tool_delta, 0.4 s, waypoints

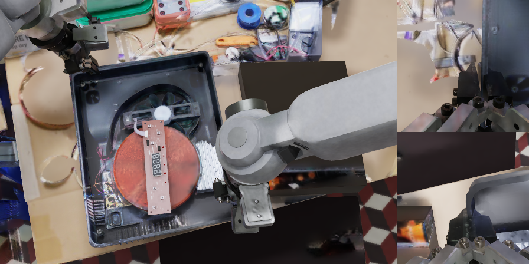R 71 914 220, 0 100 0, -99 0 -16, 4. L -201 914 486, 30 95 5, 16 0 -99, 4. Camera 1028, 0 93 36, 100 0 0

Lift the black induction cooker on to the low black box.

R422368500500499449496 L523549508516500452496
